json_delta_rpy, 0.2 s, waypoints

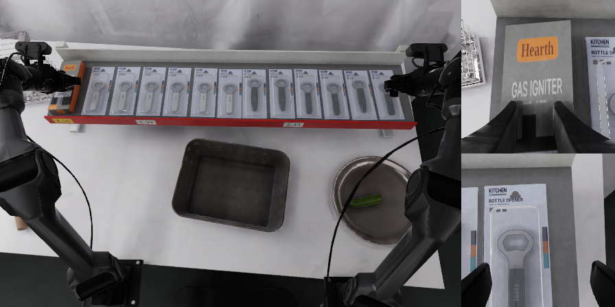R 530 -426 181, 50 3 -87, 5 -100 0, 75. L 496 512 168, 55 2 -83, 4 -100 0, 27. Camera 1 -5 881, 40 4 -92, 7 -100 -1

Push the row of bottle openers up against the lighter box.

{"right": {"position": {"x": -1.0, "y": -11.7, "z": -1.1}, "rotation": {"roll": 0.4, "pitch": 0.6, "yaw": 0.0}, "grip": 0.71}, "left": {"position": {"x": -1.6, "y": -0.9, "z": -8.9}, "rotation": {"roll": -0.7, "pitch": 1.1, "yaw": 0.0}}}
